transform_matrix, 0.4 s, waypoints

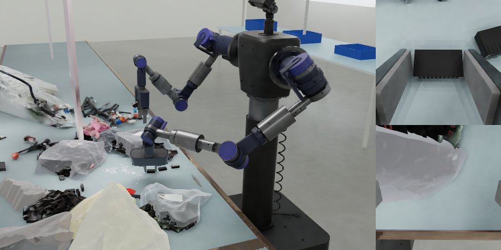R 421 -467 123, 1 0 -100, 1 -100 0, 90. L 494 -46 20, -18 -62 -76, -96 29 0, 39. Camera 941 1674 883, -32 -88 -34, -94 34 0
right matrix: 1.000 0.008 0.014 0.421 0.007 -1.000 0.001 -0.467 0.014 -0.001 -1.000 0.123; gripper: 0.090
left matrix: -0.221 -0.958 -0.185 0.494 -0.730 0.288 -0.620 -0.046 0.647 -0.002 -0.762 0.020; gripper: 0.039

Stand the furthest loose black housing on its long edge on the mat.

right matrix: 1.000 0.007 0.015 0.421 0.007 -1.000 0.001 -0.467 0.015 -0.001 -1.000 0.123
left matrix: -0.318 -0.922 -0.221 0.491 -0.760 0.388 -0.522 -0.045 0.567 0.002 -0.824 0.038; gripper: 0.036
